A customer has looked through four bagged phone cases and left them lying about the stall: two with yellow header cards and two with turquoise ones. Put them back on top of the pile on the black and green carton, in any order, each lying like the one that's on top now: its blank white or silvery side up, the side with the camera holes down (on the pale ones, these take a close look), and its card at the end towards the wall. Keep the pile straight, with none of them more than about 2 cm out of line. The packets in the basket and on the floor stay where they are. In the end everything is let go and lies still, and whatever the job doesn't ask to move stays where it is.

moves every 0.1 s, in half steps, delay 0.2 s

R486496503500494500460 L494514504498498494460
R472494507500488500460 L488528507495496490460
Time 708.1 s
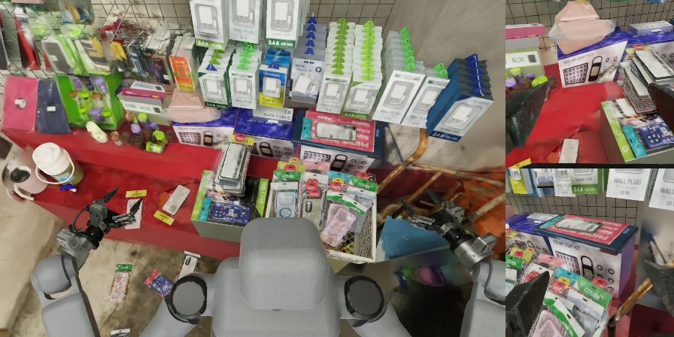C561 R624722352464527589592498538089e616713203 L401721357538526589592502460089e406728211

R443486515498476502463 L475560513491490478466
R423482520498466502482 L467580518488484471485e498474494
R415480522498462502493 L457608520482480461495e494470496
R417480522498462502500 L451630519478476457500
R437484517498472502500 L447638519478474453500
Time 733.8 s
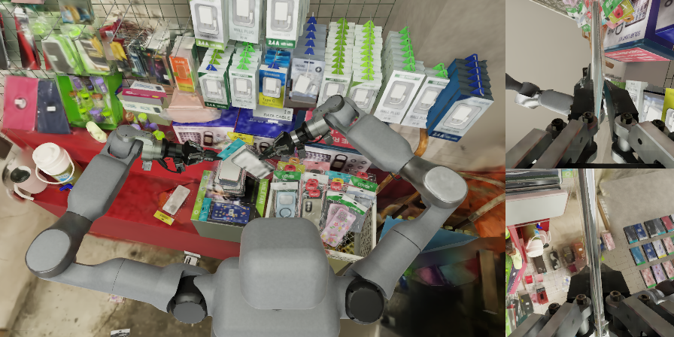C561 R503725388416549476515479403011e624683336 L474718385593537505486522597011e378684294

hold
L498500500500500500530
L498500500500500500530
L500500500500500500525
L502500500500500500509
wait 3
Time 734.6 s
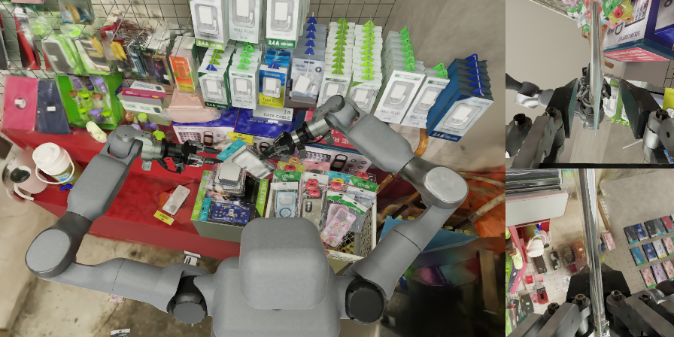C561 R503725388416549476515479403012e624683336 L474718386593537505486522597039e377684294

hold
L490498501
L480496499
L460502502502494500500
L446512503502490500500
R502500496494504502490 L438544507502482502500
R502502492488510505490 L438570509502474504500
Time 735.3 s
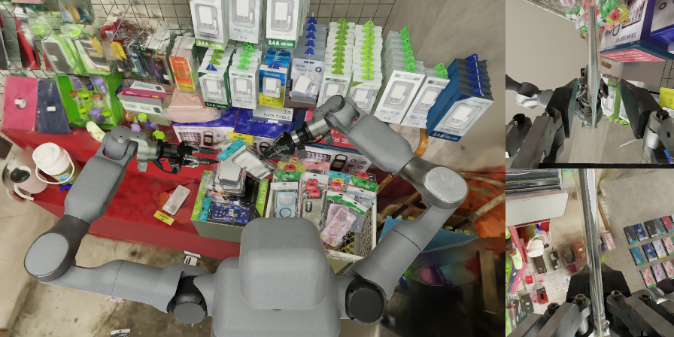C561 R503725388416549476515479403012e624683336 L470719385592538506485522596040e377686293

R503510488478522509490 L440598509500470504500
R503516482469530514490 L446610511500468502500
R497522480459536514490 L449618513498466502500
R489524485453540514490 L451618513496468504500
R482526495449540513490 L449618515494470504500
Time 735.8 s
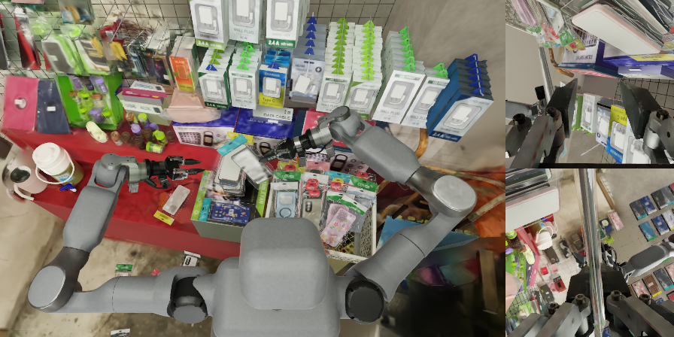C561 R503726387409538484500462408012e630688330 L452742389586542531459519589040e372709277

R476528505447540513490 L447622517494470504500
R469532520446540509490e504506496 L445628517492470506500
R467536528446540507490e494498506 L447628517490470507500e501498484
R466538540448540505490 L445628519488470507500e496474502
R464538546450540505490 L443636515486472509500
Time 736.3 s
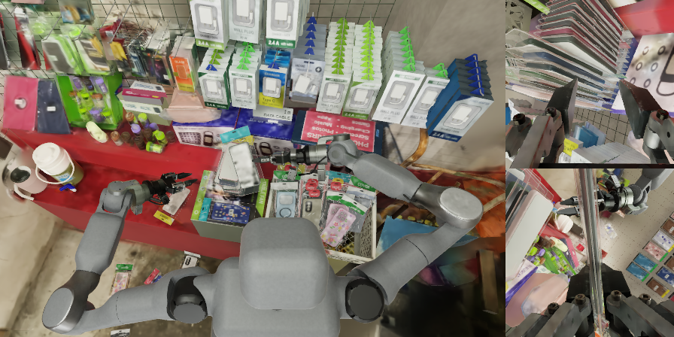C561 R497731391403524507477423440012e636695326 L438772395572547551435520573040e374726266

R467542552452540502490 L443636517485474511500
R469544554456540502490 L445634519485474513500
R472542545466532502490 L443634519485476515500
R476540535474526499490 L453632522487476511500e526628497
R483534525484516499490 L454624532489476513500e532620508
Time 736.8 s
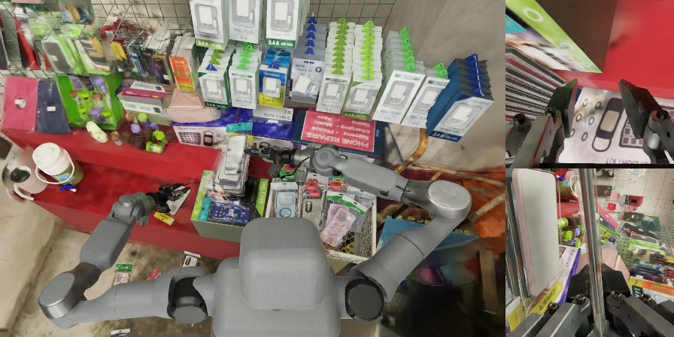C561 R490740405410528532467406489012e631695331 L423805400552560561417520552040e374722272

R487530513492506500490 L454622534489476515500
R492528508 L456622532487478517500
R494526504 L459624530487480519500
R496518502 L465606530489482517500
R498512500 L471594524491486514500
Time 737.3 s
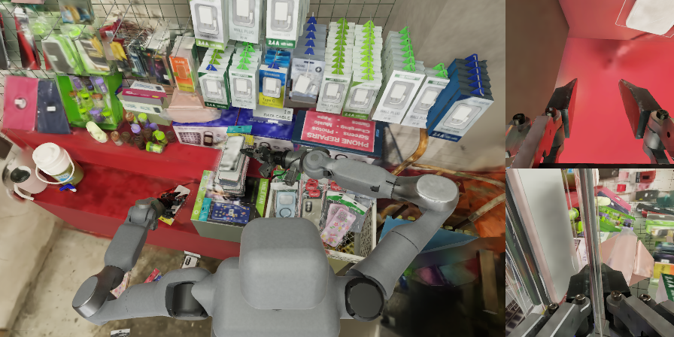C561 R486748410413531538467406502012e627696337 L412838406531573561406512533040e381748275

R500506502 L477564519495490510500
L485542511494494506500e509512526
L490518507e499498516
L494504504
hold
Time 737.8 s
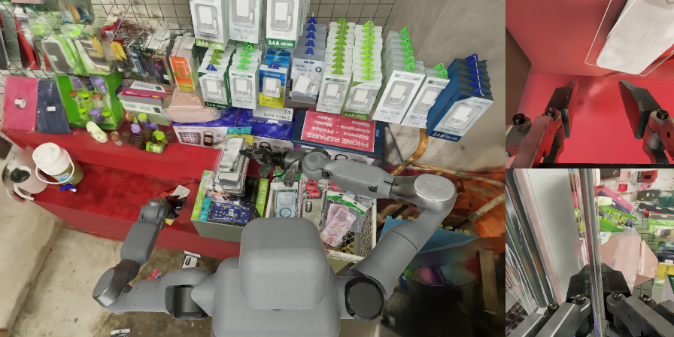C561 R486750410413532538467406503012e626697337 L407856410518579558403505523040e388760282

hold
hold
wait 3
R498500498500500500518 L503506512498498500461
R498500498502502500518 L505512524496498502461
R500504500498502496516 L512524545490500503471
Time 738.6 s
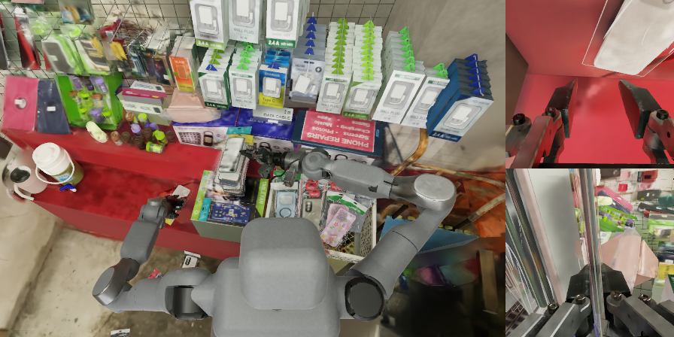C561 R486750410413532538467406502013e626697338 L406857411517580558403504523035e388760285

R504508498492500494506 L511532562484500505490
R508510500485500489500 L514532575484500505500e540512606
R510516503481502485500 L512532575484500505500e542502612
R512510501485504485500 L505536560488500503500
R516506499487502489500 L504536548492498502500
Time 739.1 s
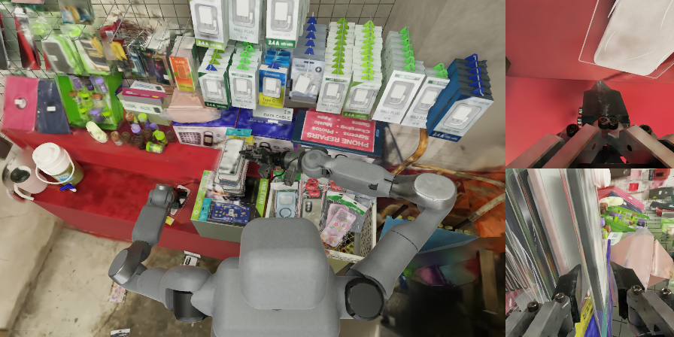C561 R487753409415540536461408511029e626695338 L409863424514586549403503522000e396764301

R524500495494502494500 L497540526494498502500
R532496492 L505538520
R549480481 L499530510
R559464475 L502522506e511492523
R574432468500502498500 L496510496e494488508
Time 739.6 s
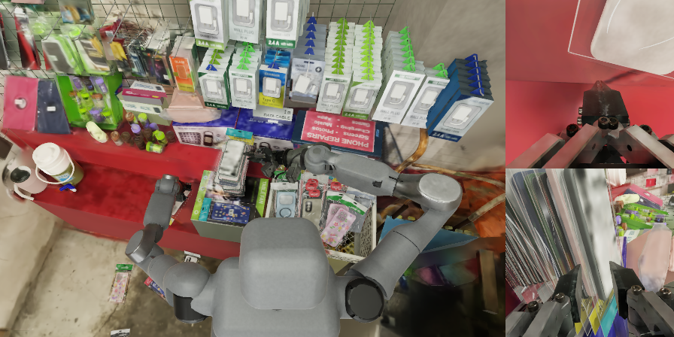C561 R492754407419548533456412518029e628692334 L411872433513588545403503522000e405765316

R586412460500504496500 L485506485
R590394457502504496500 L472502471
R588392455502504498500 L476504461
R584396458502506498500 L474502457
R580400460502506498500 L474502457
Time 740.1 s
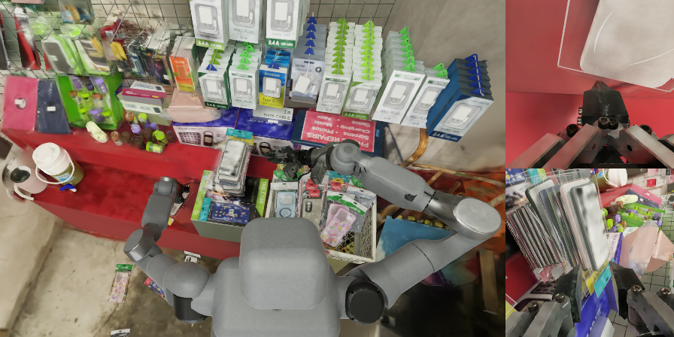C561 R512737397421551533453414521029e641690315 L407874431513589545402503522000e403764316

R559424471 L474502457
R539446482 L474504457
R520476491 L476504457e471480473
R506488498 L476502459e471476475
L478504463
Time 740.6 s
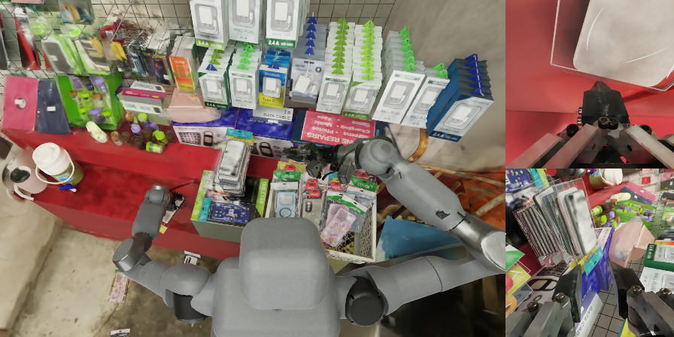C561 R526720390422552535453415522029e648692298 L400874421513588545402503521000e396762308

L487504473
L499494484
L504480494
L497466484504492492500
L488460471509482486500
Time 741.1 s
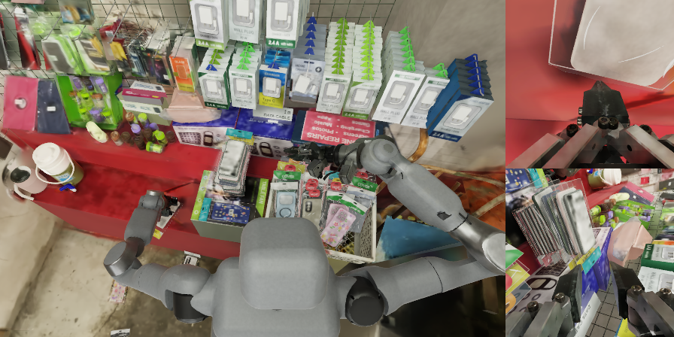C561 R527719390422552536453415521029e649692298 L395873415513589544402503522000e391757302

L467476438517468475500
L464488418522458465500e463470396
L450504394522452461500e470468393
L450502394524450461500
L452504392524450459500
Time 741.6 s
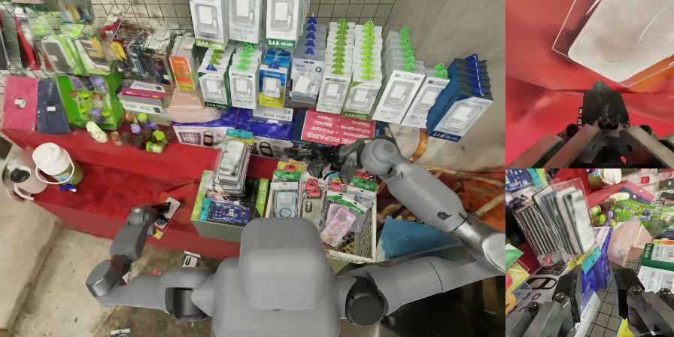C561 R527719390422552536453415522029e649692298 L388865404517577561403524497000e384752285

L452504392524450459500
L448502395524448459500
L451502396524448459500
L451502398524450461500
L447500401524452463500
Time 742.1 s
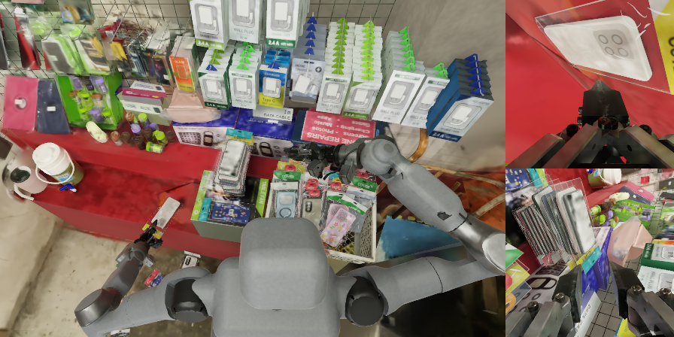C561 R527719390422552536453415522029e649692298 L375863380507554584429562466000e383749264

L460502424517466473500
L471502447511476481500
L485496479506488492500
L497500490
hold
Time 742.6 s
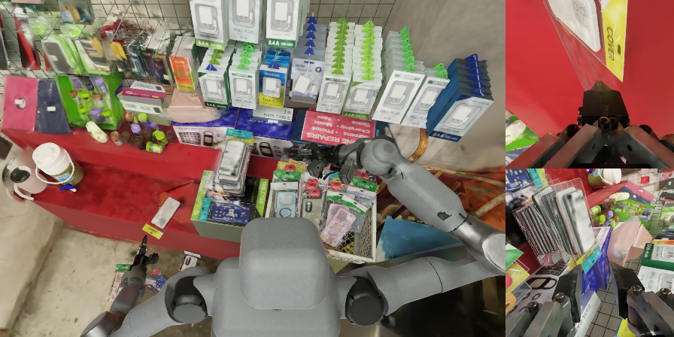C561 R527719390422552536453415522029e649692298 L365863363491540591460582460000e389754250

Le506506494
Le506506494
hold
hold
hold
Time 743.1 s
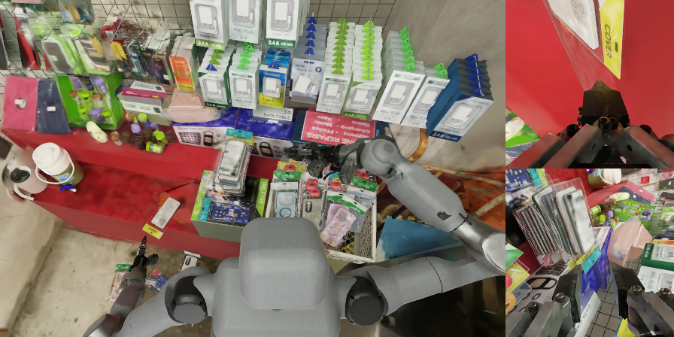C561 R527719390422552536453415522029e649692298 L365862362490540591460582459000e390754249

hold
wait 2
L502506500504498494540
L502510498507498488540
L500520498515492477540
L498528500521488471521
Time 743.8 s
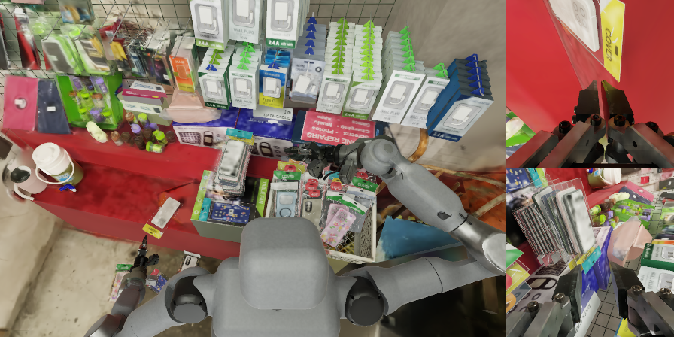C561 R527719390422552536453415522029e649692298 L366863362491539592463584461016e392756249

L502538500522486465508
L496540504524486463500
L491532514519488471500
L487526523513490479500
L486510535509494488500
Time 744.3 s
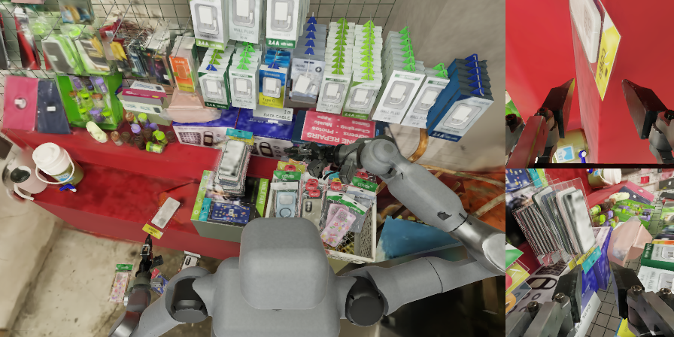C561 R527719390422552536453415522029e649692298 L369869363493524597490596475046e402771254

L490508543504496494500
L490502541
L494500536
L497500526
L499500518
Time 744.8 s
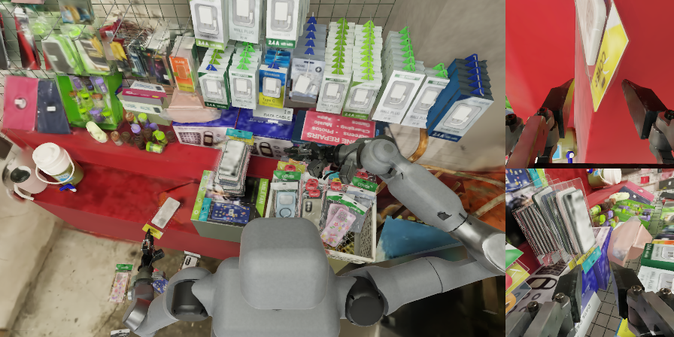C561 R527719390422552536453415522029e649692298 L367872371490519598502598481046e408779265

L498502508
hold
hold
hold
hold
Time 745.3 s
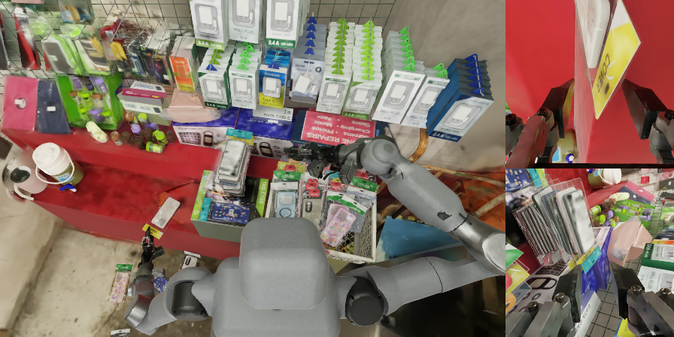C561 R527719390422552536453415522029e649692298 L366873374490519598502598481046e408780268

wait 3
L502498502500500502460
L502498504500500502460
L500494502500500500465
L498490498500500500484
L498480494498500500485
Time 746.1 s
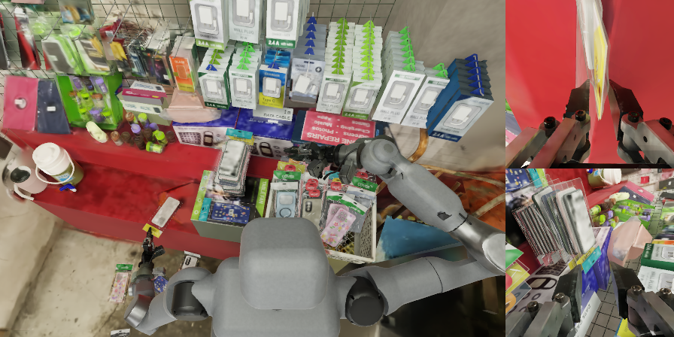C561 R527719390422552536453415522029e649692298 L367872375490518598502598482016e408779267

L498472496498500500486
L500464498498500502486
L502464500
L504472500
L502478502
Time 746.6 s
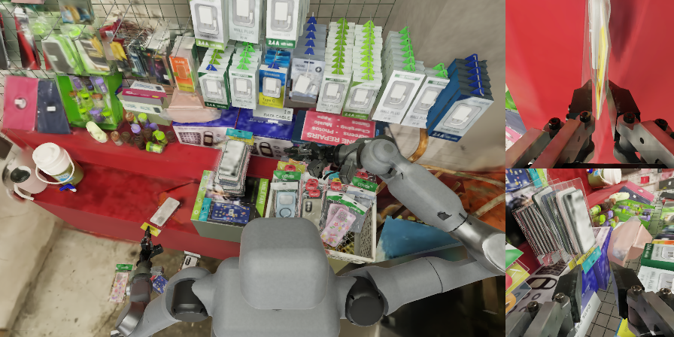C561 R527719390422552536453415522029e649692298 L366866375490519598502598481013e404775261

L500488502
L496494500
hold
L496500498
L496500498
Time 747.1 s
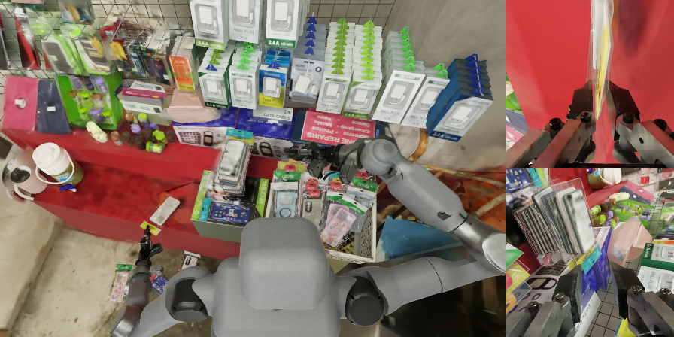C561 R527719390422552536453415522029e649692298 L367862375490519598502598481013e402772257

L496500498
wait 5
R498502500506496496515 L504486504502500496490
R494502500512494493515 L510470505504500494490
R484502499523484489511 L525438515507498488490
R480506495535478482500 L535416518509498482490
R474512495543472478500 L547388528511500477490
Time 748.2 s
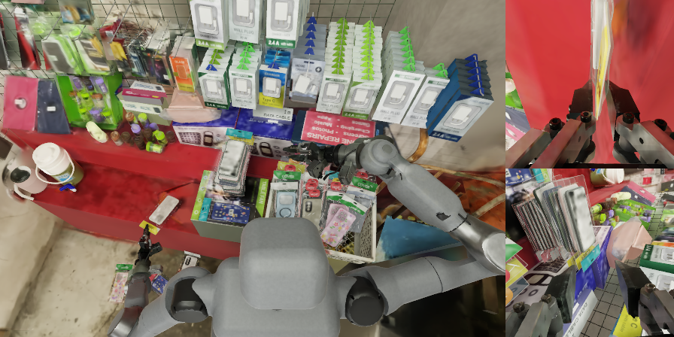C561 R527719390423552537449415514041e648692298 L367859375489518598505598482013e400770255

R468512492549468477500 L552374529513498475490
R466514492551468477500 L560364533513500477490
R465518490551468475500 L562364533513502479490
R463518488553470475500 L560362535513504483490
R463518488553470475500 L560364533511506485490
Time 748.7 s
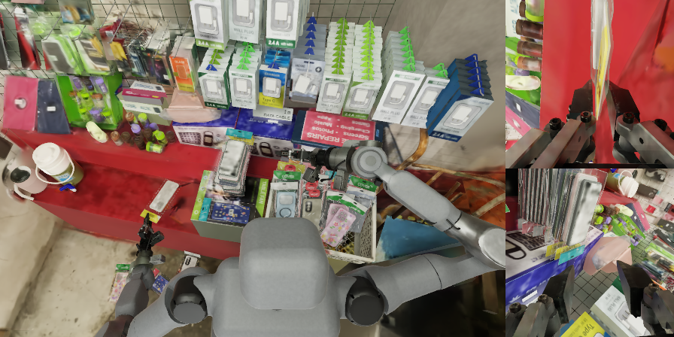C561 R521721391425551541435432465043e648691301 L376831381489512599524597491013e394757243

R461518486553472475500 L562366533507508488490e487452473
R461518490555474475500 L562366533508510492490e491456476
R457518486555476475500 L564364531508512496490
R457522486555476475500 L566366531506512500490
R455524486555478473500 L572368530504514504490
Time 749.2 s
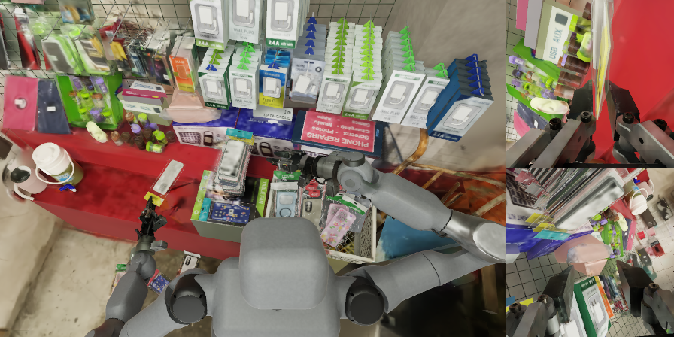C561 R513724390426546549437478425043e646691305 L389799389495507600534594496013e390744237

R455524488555482473500 L576372528502518506490
R451524488557484473500 L579376526501520510490
R451526488555486471500 L583378524499520514490
R449528489554490469500 L593382519497524518490
R445524491556492469500 L599384517495526520490
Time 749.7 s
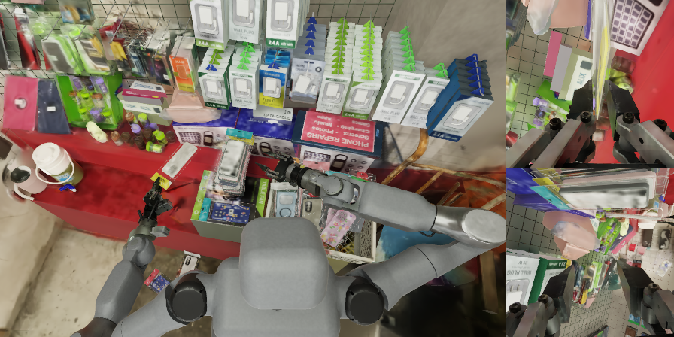C561 R502726390428534560451536421043e641689314 L406770396508507599528596491013e386733237

R441530491554494467500 L603390513493528522490
R442530493554498467500 L609394510493528526490
R442528497548500469500 L612402506491530528490
R442530499541500472500 L616406504489530529490
R448524511529502478500 L602418503491526526490
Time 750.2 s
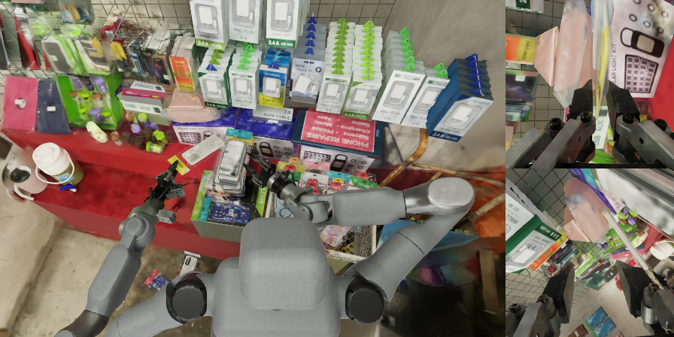C561 R490729391434518573469582452043e626683333 L430746399528520594505597478013e381727242

R455522518519502485500e408472551 L590430501493524524490
R461514526512500491500e424464532 L560456501495516516490
R465508530506500494500 L538466502499510510490
R476504531 L516486499500504504490
R477504527e464478508 L504490502
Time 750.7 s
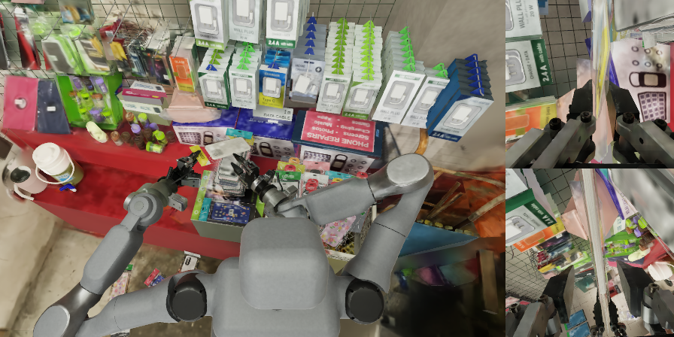C561 R479733394437511577481593470043e605679347 L452731400540535585481594471013e375720259

R485506519e466474504
R491500512
R496500508
R498502504
hold
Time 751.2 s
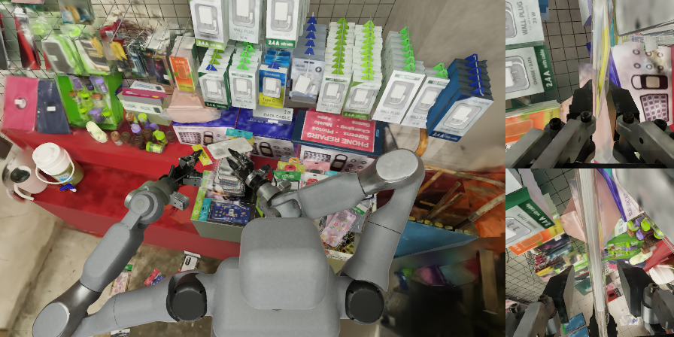C561 R475734399437511577481594471043e599675349 L453730400541535584480594471013e374720261

hold
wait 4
R498500498502498502460
R496500498502498502460
R500504500500500502466
R500500500500500500486e494492498
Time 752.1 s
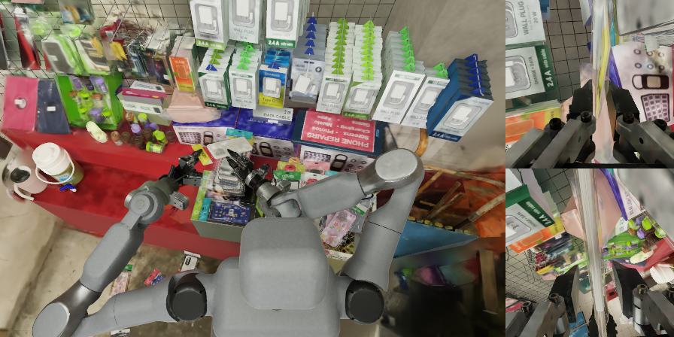C561 R475734399437511577481594471024e598675349 L453730400541535584480594471013e374720261

R500500498500500500489e494490498 L500500500500500500489
R500500498500500500489 L500500500500500500489
R500500498500500500489 L500500500500500500489
hold
L500500500500500500529
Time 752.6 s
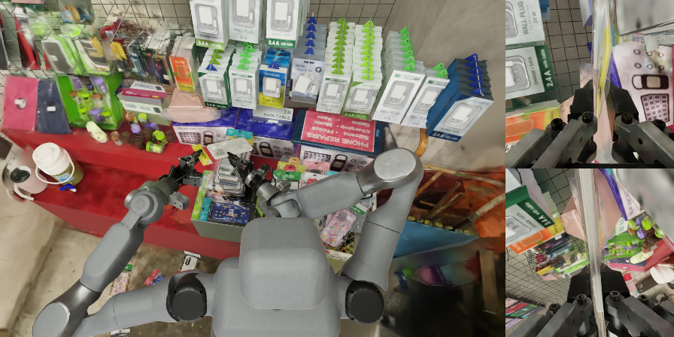C561 R475734399437510577480594471011e597675349 L453730400541535584480594471012e374720261

L500500500500500500529
L500500500500500500525
L500500500500500500509
hold
hold
hold
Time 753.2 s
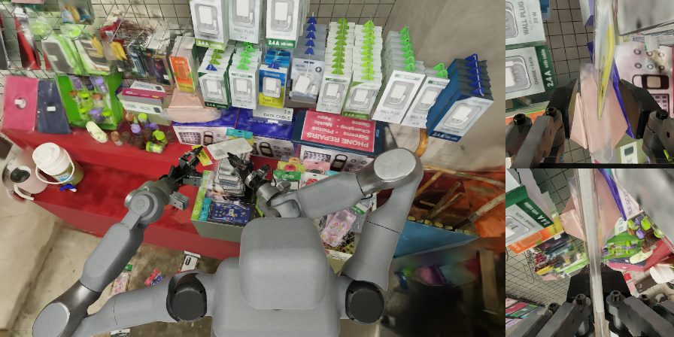C561 R475734399437511577481594471011e597675349 L453730400541535584480594471039e374720260

hold
L495498490
L491496482500500502500
L486508471502504508500
L484518465505508512500
R502494502494500506490e500486494 L480558469507516520500
R502486502489500513490e507486490 L479590477510524530500
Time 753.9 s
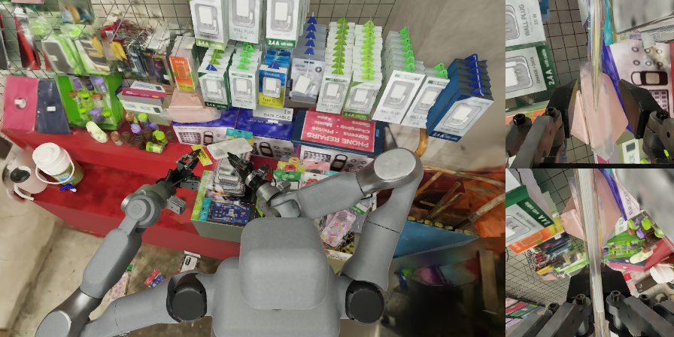C561 R475734399437511577481594471011e598674349 L451730396541535584476593474040e376723256

R506464504481502523490 L475634481506528534500
R506442506474504535487 L473658483502532538500
R506420504466504548483 L469676476498536540500
R506404506463504556477 L460686470494538542500
R507386512463506560470 L460698456486542543500e482456535
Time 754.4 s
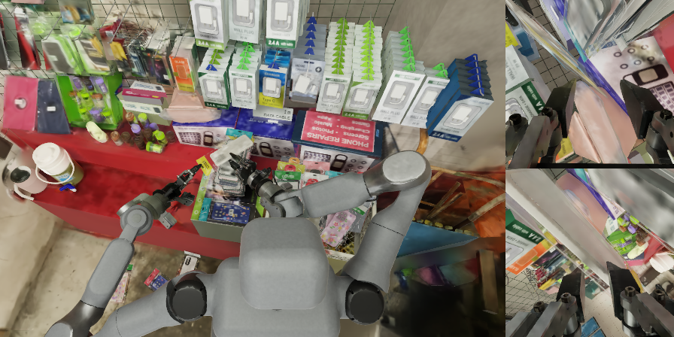C561 R477737398436520574468581450027e602674347 L448749392553534578446584499043e379725247

R500500500500500500500 L500500500500500500500
R500500500500500500514 L500500500500500500500
R493556476472498503526 L522472499517514513500
R500480502491502514522 L502514498500506506500
R500498500500500502508
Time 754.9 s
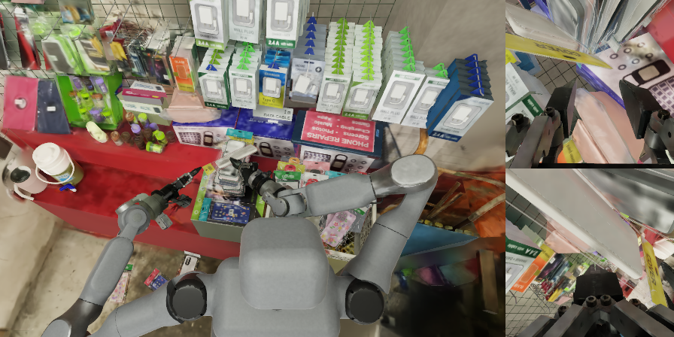C561 R477736397435524572458568440011e607677346 L447752392555535576439579508041e379723247

Re496490498
Re496488496
hold
hold
hold
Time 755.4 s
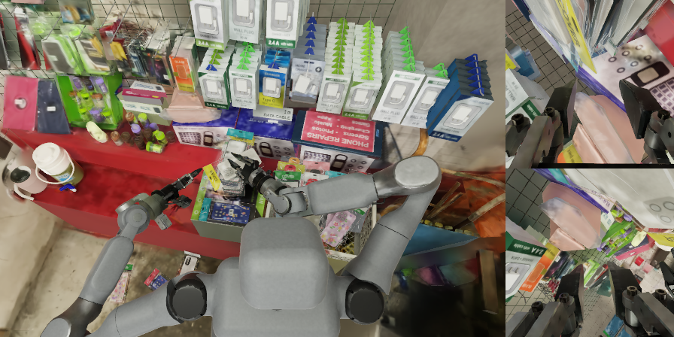C561 R477734397435523572456565439025e609677345 L447753392555535575439578508041e378723248

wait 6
R508506500500500504520 L496504492500502502500
R516512497500500508520 L489506485
R540526496504498506515 L481526477498508506500
R556532493508496502505 L479548473497514512500
R572534490513494483500 L479584475495520518500
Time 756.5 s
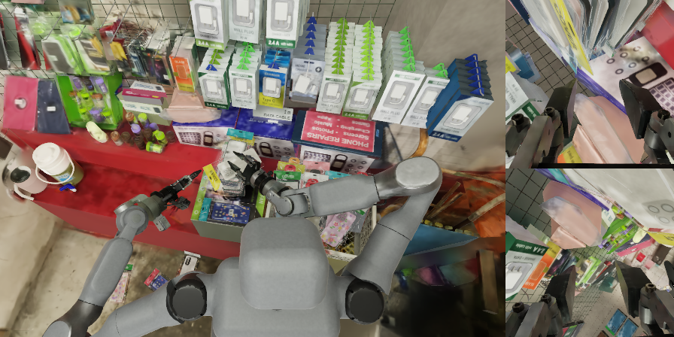C561 R479735397433519572454565439042e611678343 L446754390557537574437577510041e379723247

R573526486516492467500 L485610475493526522500e483456529
R569500480521492451500 L489630473489530525500e475444553
R561486477523490443500 L489634473489532527500
R546466470523486441500 L487618473489530521500
R542462470523488439500 L485602473491526516500
